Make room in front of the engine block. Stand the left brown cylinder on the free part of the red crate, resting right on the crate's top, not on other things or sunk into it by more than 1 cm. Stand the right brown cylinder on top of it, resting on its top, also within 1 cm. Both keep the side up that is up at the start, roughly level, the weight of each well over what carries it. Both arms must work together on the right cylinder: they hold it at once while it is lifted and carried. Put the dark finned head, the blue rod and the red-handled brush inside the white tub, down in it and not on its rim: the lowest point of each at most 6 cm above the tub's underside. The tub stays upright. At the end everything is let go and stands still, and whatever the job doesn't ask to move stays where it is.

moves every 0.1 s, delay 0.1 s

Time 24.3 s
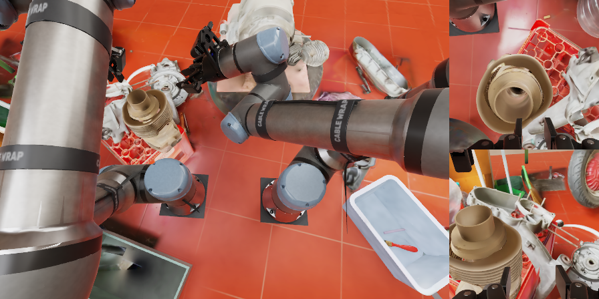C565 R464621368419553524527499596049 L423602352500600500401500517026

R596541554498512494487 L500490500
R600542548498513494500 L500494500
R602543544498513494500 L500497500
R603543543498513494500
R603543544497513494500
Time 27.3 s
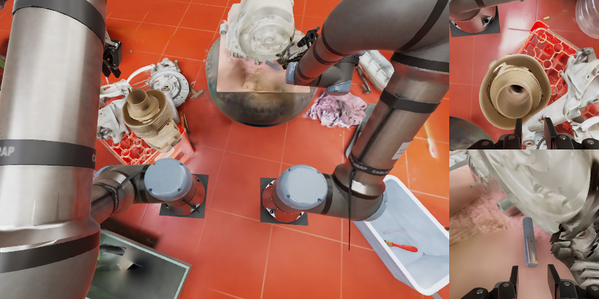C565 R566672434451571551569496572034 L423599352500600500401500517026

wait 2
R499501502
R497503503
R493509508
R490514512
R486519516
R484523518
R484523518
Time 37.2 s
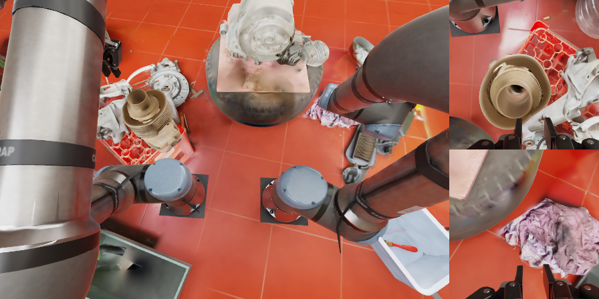C565 R621670383502586550596484523024 L423599352500600500401500517026

R447473607508452494500
R449473607509453494500
R451473608509453495500
R453474609510453496500
R455474609510453498500
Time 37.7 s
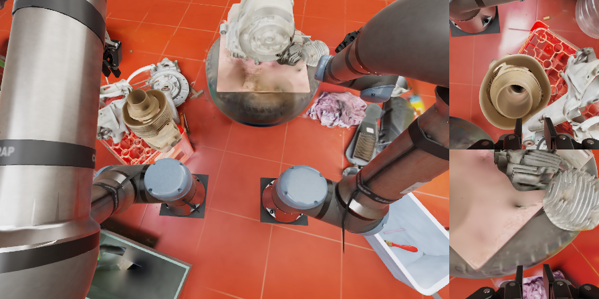C565 R606662416482582554573475564024 L423599352500600500401500517026

R456475609510454499500
R458476608510455499500
R459483602510459500500
R460491595509463500500
R463500580507471500500
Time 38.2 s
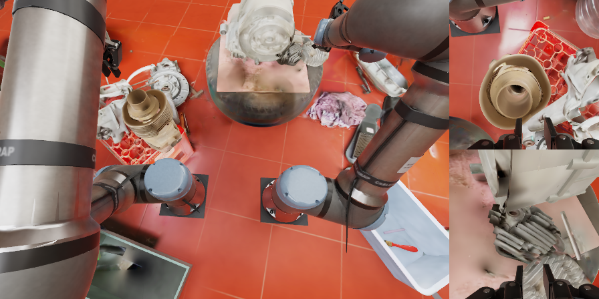C565 R593654449459578548536466587024 L423599352500600500401500517026

R467507566505477500500
R473511547503485500500
R479513533502491500500
R486511520501495500500
R491508511
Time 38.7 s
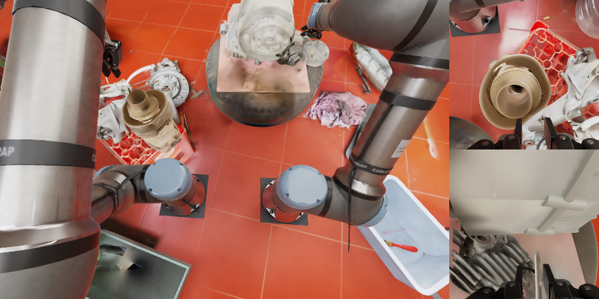C565 R584656467449575541516461591024 L423599352500600500401500517026

R495505506
R497503503
R499502501
hold
hold
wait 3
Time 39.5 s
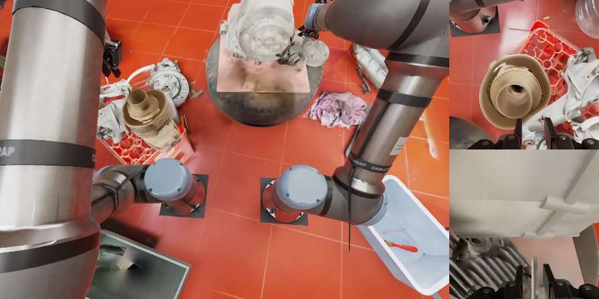C565 R583658469448575541514461591024 L423599352500600500401500517026

R497503503
R495506505
R489514511
R485521516
R481527520499501500505
R479530522499501500505
R479530522498501500507
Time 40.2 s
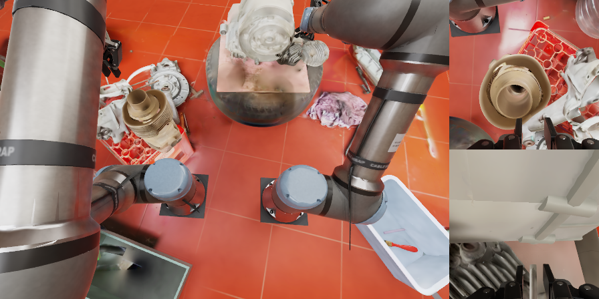C565 R579662473448575541514461591024 L423599352500600500401500517026

R479529522499501500507
R483526518
R486523516
R493518510500499496500
R500514505500497493500
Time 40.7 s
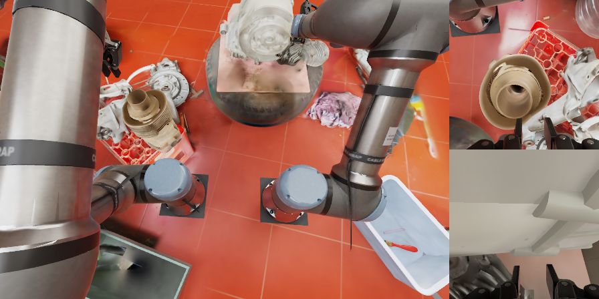C565 R574670479448575540515462591031 L423599352500600500401500517026

R508511500500495489500
R513509496501494487500
R517508493501493485500
R519506492502493484500
R520505491502492483500
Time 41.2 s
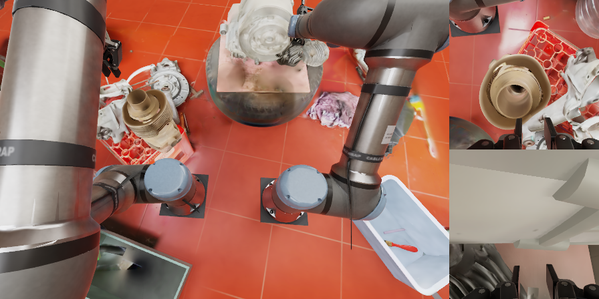C565 R576675479455581538506460591031 L423599352500600500401500517026

R521505491503492483500
R518504492502493485500
R515503493502494487500
R511502495502496491500
R507500496501498494500
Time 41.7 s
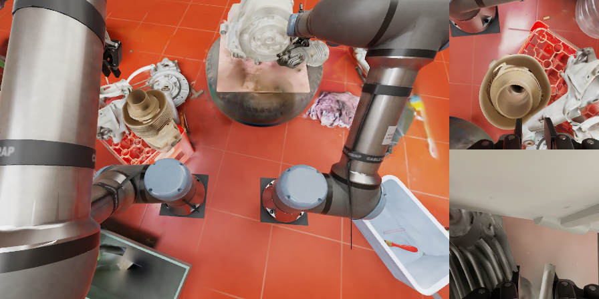C565 R581677477465586537492458590031 L423599352500600500401500517026

R504499498501499497500
R502498499
R501498499
R501498499
R501497500
R500498500
hold
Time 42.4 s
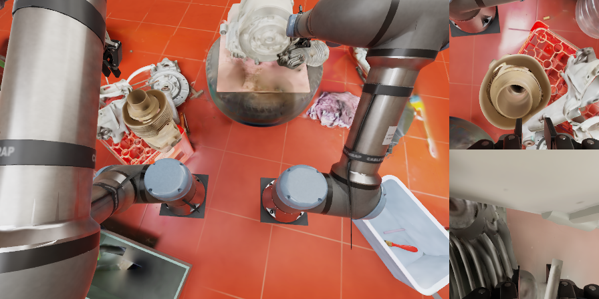C565 R582677476468587537489458590031 L423599352500600500401500517026

hold
hold
hold
hold
R500500498500502501512
R500500496499503501512
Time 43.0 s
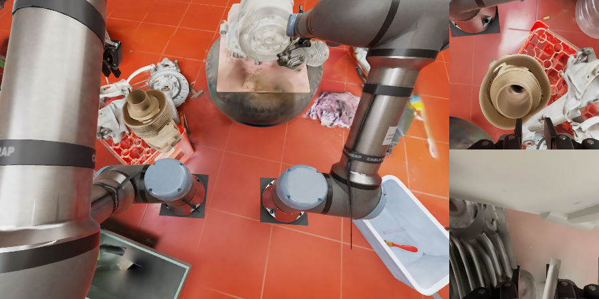C565 R582676476468587537490457590031 L423599352500600500401500517026

R500500492499507502540
R500499488499510503540
R501502484496512503540
R502503482494512504540
R502504482492511503529
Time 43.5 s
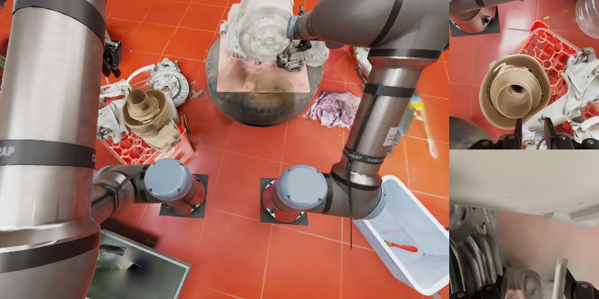C565 R582676473469587538497459591065 L423599352500600500401500517026

R503505483490510503516
R504501485491508502507
R505497487492506502505
R507486490495504501500
R510476492497502501500
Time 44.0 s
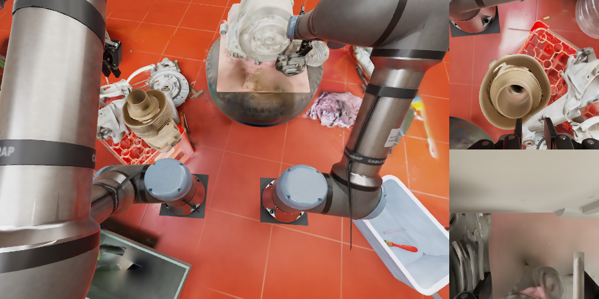C565 R583677469470589534507467594087 L423599352500600500401500517026

R512467492497501501500
R513461491497499501500
R510465486492494504500
R508471481486490506500
R504478475480485509500
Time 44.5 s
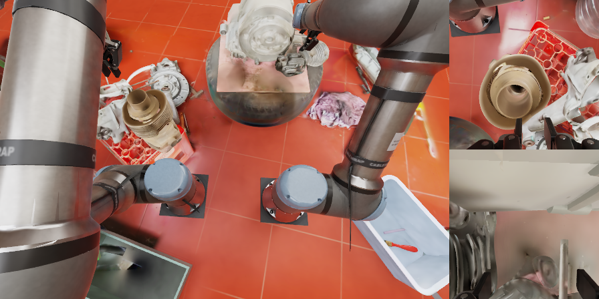C565 R586668466468590529507472596088 L423599352500600500401500517026

R501484471475482512500
R500495466476482511500
R499504461478484511500
R499515457485489508500
R499524453490493505500
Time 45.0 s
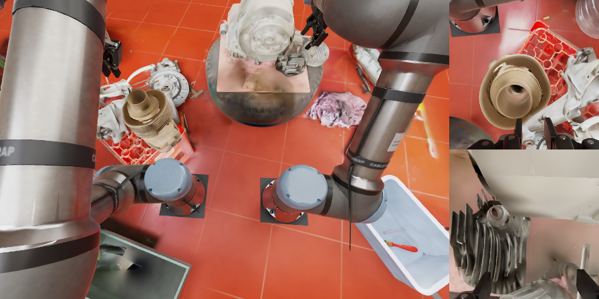C565 R586664457456590502492494600088 L423599352500600500401500517026

R499526458495496503500
R499525463497498501500
R500516476
R500510485
R501506492
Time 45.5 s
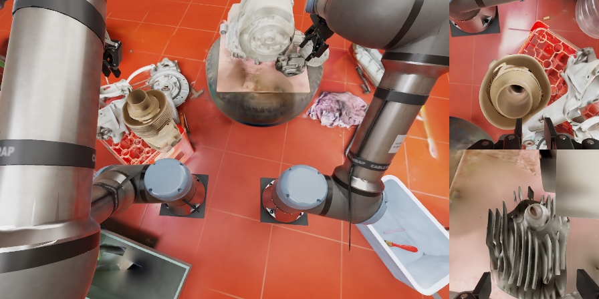C565 R585671445454588494488500599088 L423599352500600500401500517026

R501503496
R501501498
hold
hold
hold
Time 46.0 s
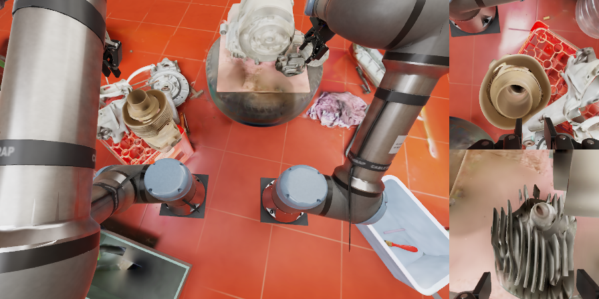C565 R585672444454588494488500599088 L423599352500600500401500517026

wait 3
R499503500500501501500
R497506500
R494513500500503501500
R490520500500504500500
R487527500500505500500
R483532500499504500500
R482532500499503500500
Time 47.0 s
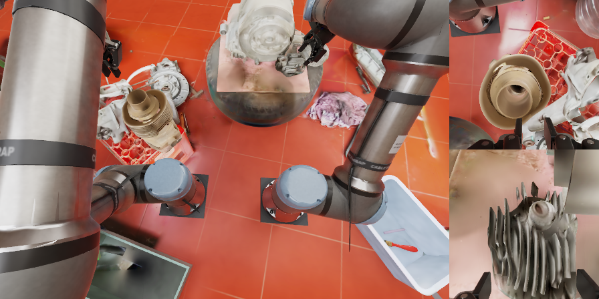C565 R584675444453588496491499600088 L423599352500600500401500517026

R483531499
R486526499
R488521499
R492515500500500500460
R494509500500500500460
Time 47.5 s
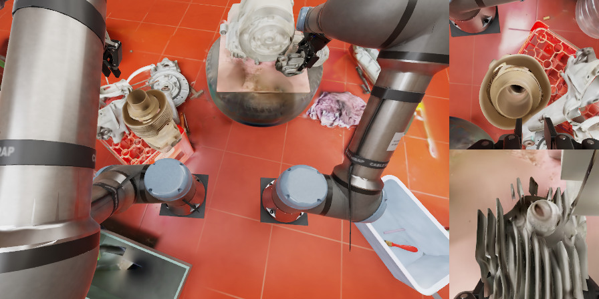C565 R580683444453588497493500600088 L423599352500600500401500517026

R496506500500500500460
R497504499
R497504499499500501460
R498504499499500501460
R498504499499500500460
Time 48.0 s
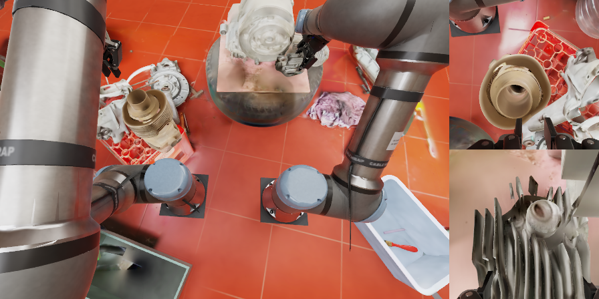C565 R580684444453588498493499600082 L423599352500600500401500517026

R498504499
R498504499
R498504499
R498504499
R498504499
R499504498
R499504498
R499504498
R499503497
R500501495
R503499488
R505497481
R500500500
R500500500
R499500504
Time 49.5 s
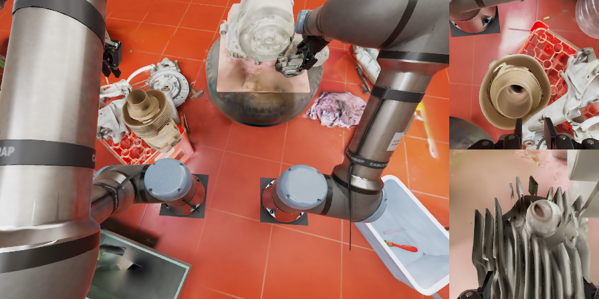C565 R579684443453588497493500600082 L423599352500600500401500517026

R499500505
R499501503
R498501502
R499500501
R499500501
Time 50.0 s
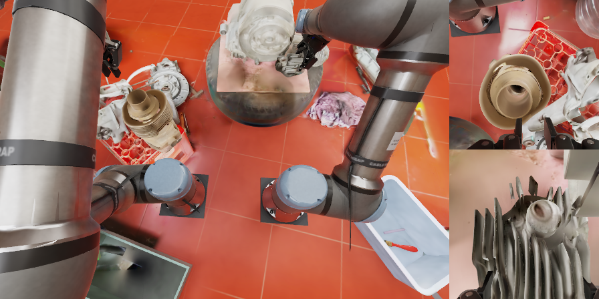C565 R579684444453588497493500600082 L423599352500600500401500517026

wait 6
R500498499
R500497499
R501495496
R502492494
R504490486
R507488479
R511487467
R514488457501501500490
R520488443501503500490
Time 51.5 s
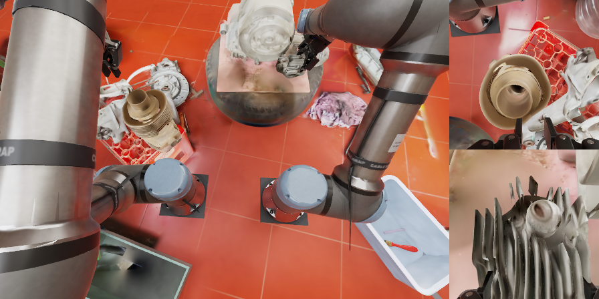C565 R580682439453588496493501600082 L423599352500600500401500517026

R526489432501505500490
R533491420501509500490
R539493410501512500490
R546495401501516500490
R551496395501519500490
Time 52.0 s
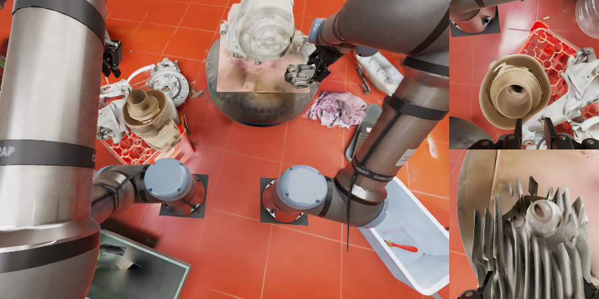C565 R588679418453588500500500600082 L423599352500600500401500517026

R556498393501521500490
R561499393501522500490
R567501395501523500490
R572502398501523500490
R576504400500524500490
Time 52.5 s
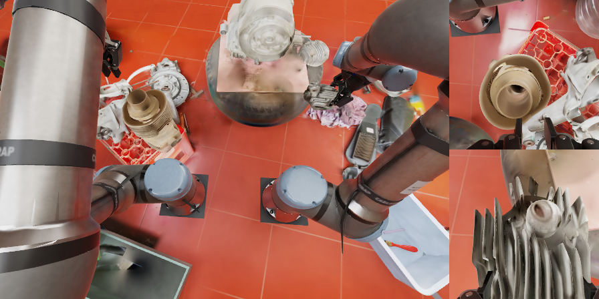C565 R606679386454588510521500598082 L423599352500600500401500517026

R580505402500524500490
R579507401500523499490
R577509400500523499490
R571511396500522499490
R566513393500522500490
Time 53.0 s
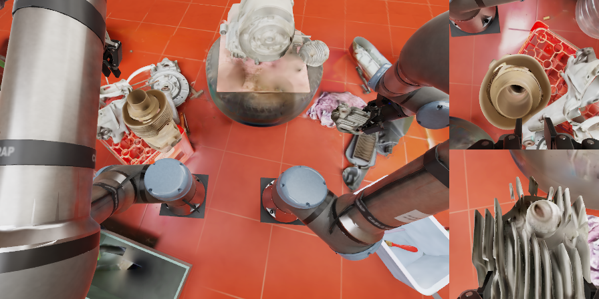C565 R629681357458588521544500590082 L423599352500600500401500517026

R560515389500521500490
R556517386500521500490
R551518384500521500490
R548519383500521500490
R543522381500522500490
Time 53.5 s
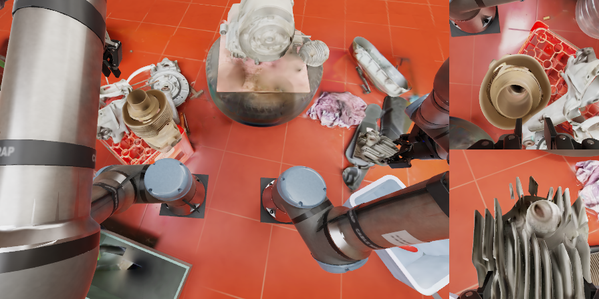C565 R648686324463588530563500578082 L423599352500600500401500517026

R538523380500522500490
R533526379500522500490
R528528379500522500490
R523536388500521500490
R519543398500519500490
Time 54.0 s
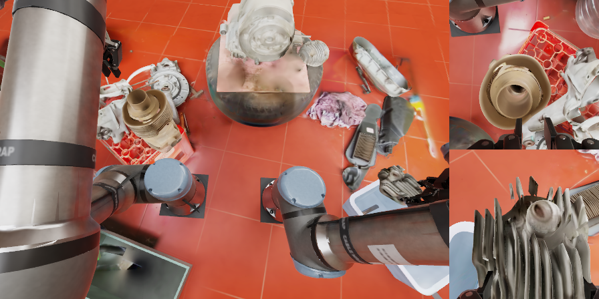C565 R659693288471588538579500561082 L423599352500600500401500517026

R515556418500516500490
R512567435500512500490
R507578457500508500490
R504586473500505500490
R502585485
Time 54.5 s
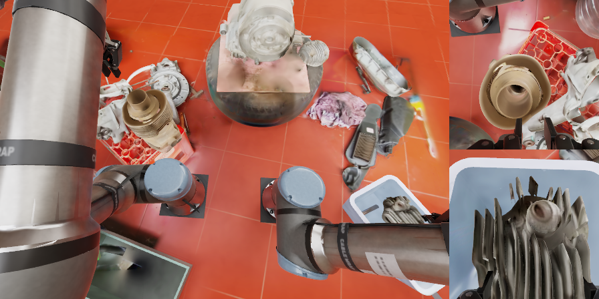C565 R663710265477588542587500549082 L423599352500600500401500517026

R501581492
R500567496
R500554497
R500538498
R500526498
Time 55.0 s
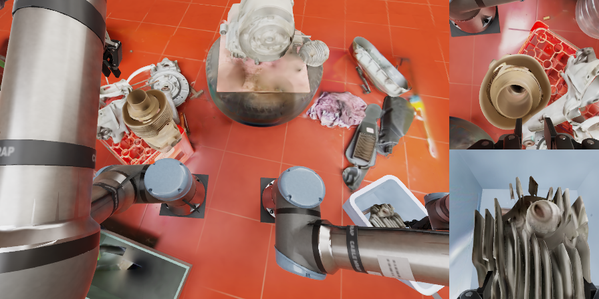C565 R664732263477588542588500547082 L423599352500600500401500517026

R500516499
R500509499
R500505499
R500500500
hold
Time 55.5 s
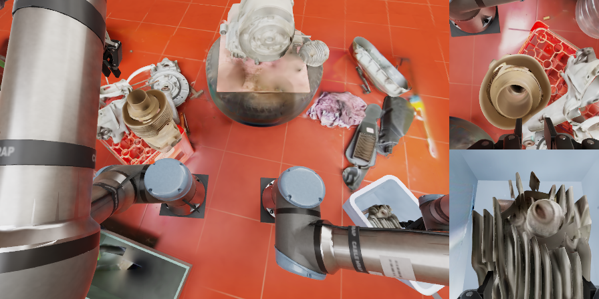C565 R664736263478588542588500547082 L423599352500600500401500517026

R500499500
R500494500
R500494500500500500514
R500494500500500500506
R501492499500500500506
R501492498500500500506
R502485496500500500505
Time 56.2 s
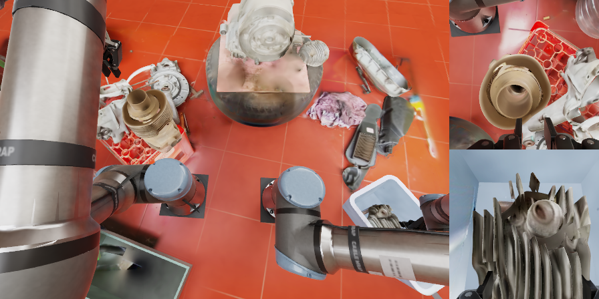C565 R664736263477588542588500547085 L423599352500600500401500517026

R503479494
R504464493
R505452492
R504436493
R503423495
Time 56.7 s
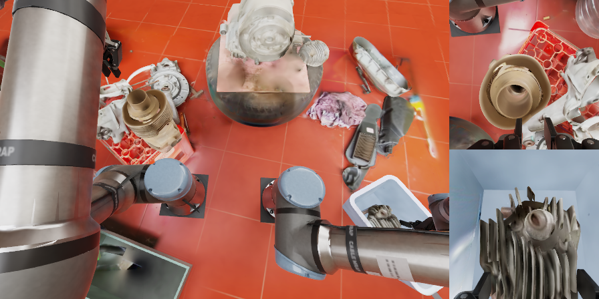C565 R664728262477587543588501547088 L423599352500600500401500517026

R500412498
R498406501
R496410503
R496417505
R496434505
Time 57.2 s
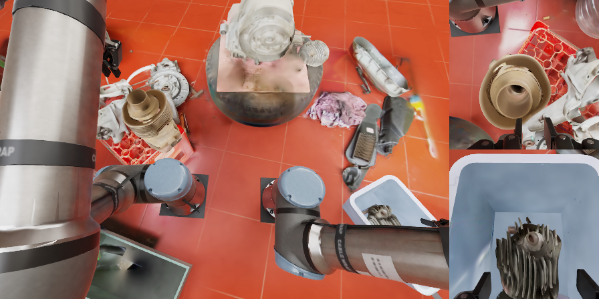C565 R665703261477588543588500547088 L423599352500600500401500517026

R497449504
R499466503
R499479502
R500488501
R500494500
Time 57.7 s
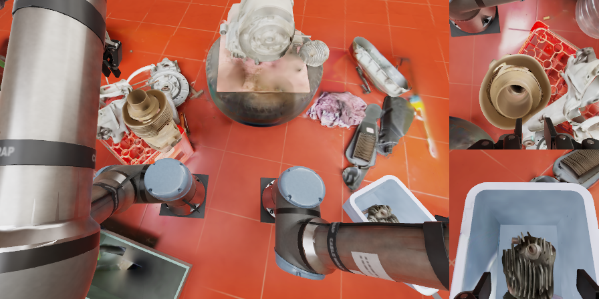C565 R664689263477587543588501547088 L423599352500600500401500517026

R501496500
R501497500
R501498500
hold
hold
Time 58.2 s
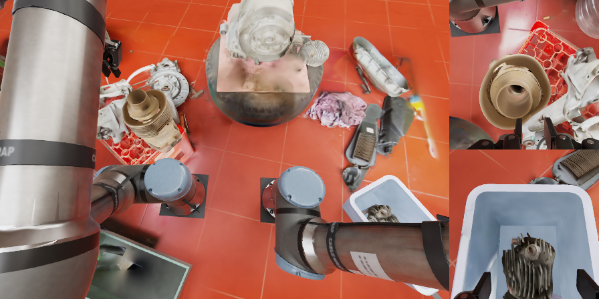C565 R664688263477588543588500547088 L423599352500600500401500517026

hold
hold
hold
hold
hold
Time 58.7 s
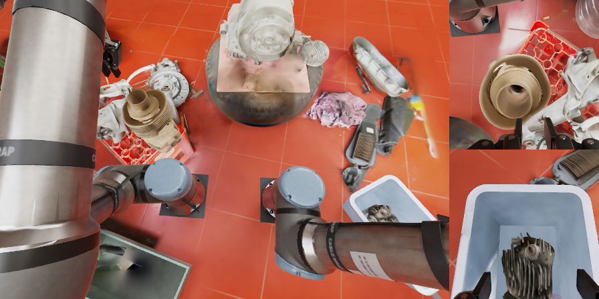C565 R664687263477588542588500547088 L423599352500600500401500517026

hold
hold
hold
hold
hold
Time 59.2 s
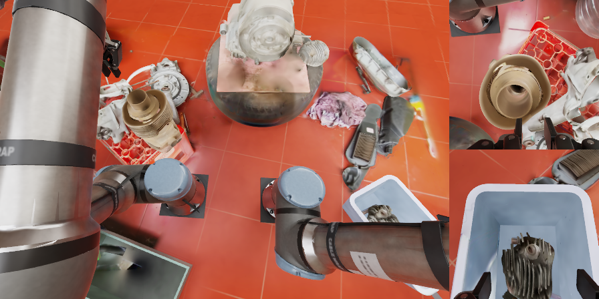C565 R664687263477588542588500547088 L423599352500600500401500517026

hold
hold
hold
hold
hold
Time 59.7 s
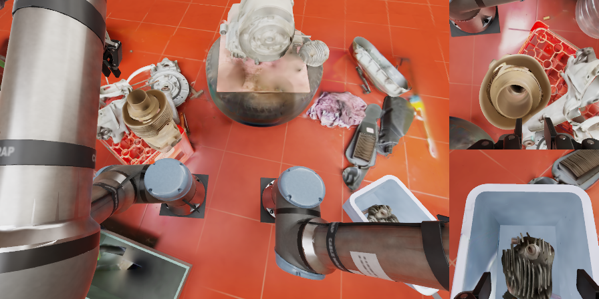C565 R664687263477588542588500547088 L423599352500600500401500517026

done
